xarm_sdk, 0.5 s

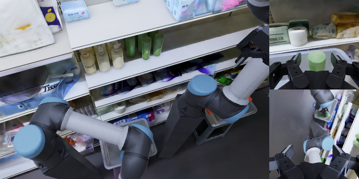R -196 -268 602, 10 -2 -99, 96 27 9, 85. L 107 -93 -464, 93 -21 -30, -23 -97 -1, 66. Camera -327 66 939, 49 -17 -85, -34 -94 0
right.set_servo_cartesian([-195.6, -267.8, 601.8, 174.7, 2.8, 105.3])
right.set_gripper_position(850)
left.set_servo_cartesian([107.0, -93.1, -464.3, -178.6, -72.3, -14.3])
left.set_gripper_position(658)

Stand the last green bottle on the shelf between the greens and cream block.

right.set_servo_cartesian([-195.6, -267.7, 602.0, 174.8, 2.8, 105.3])
left.set_servo_cartesian([113.6, -104.3, -485.9, -179.6, -71.7, -4.7])
left.set_gripper_position(659)
